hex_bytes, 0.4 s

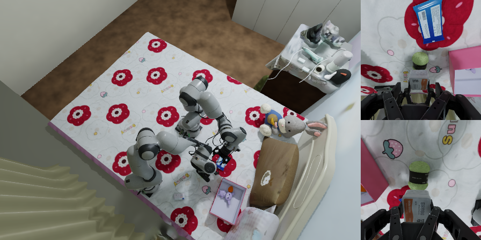R 241 1571 275, 15 97 17, -71 -1 70, 59. L 289 1527 322, -43 79 -44, 71 0 -71, 82. Camera 1729, 0 91 41, 100 0 0

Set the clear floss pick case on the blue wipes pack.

7FC8127FD7E97F8808C8F81680981E80B7FE7FD14F
